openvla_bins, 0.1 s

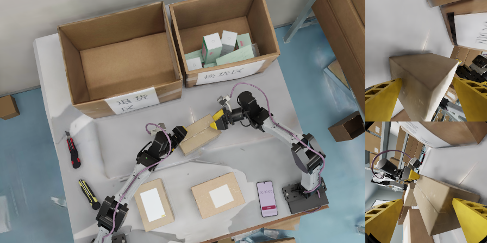R 140 -2 1439, -93 26 26, 17 -33 93, 94. L -14 71 1468, 59 -35 73, 45 -60 -66, 94. Camera 1568, 0 -19 -98

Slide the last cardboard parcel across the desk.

129 131 126 131 126 127 255 130 129 124 133 128 128 255
